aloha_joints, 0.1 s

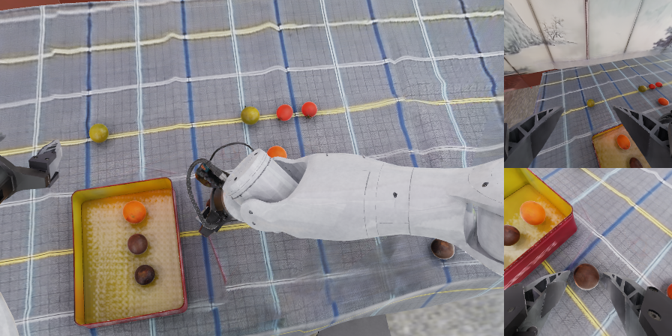R joints -35 -66 -6 -87 86 37 -30, 402 36 29, 30 30 -91, 71 -71 0, 54. L joints 92 -81 -115 -118 27 52 -61, 460 301 239, 78 -21 -59, -27 -96 -1, 79. Camera 89 15 901, 40 -5 -92, -13 -99 0
[1.604, -1.420, -2.007, -2.059, 0.471, 0.912, -1.067, 1.00, -0.616, -1.146, -0.102, -1.519, 1.503, 0.648, -0.521, 0.68]

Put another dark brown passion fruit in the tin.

[1.604, -1.420, -2.007, -2.059, 0.471, 0.912, -1.067, 1.00, -0.623, -1.181, -0.113, -1.459, 1.486, 0.637, -0.498, 0.60]
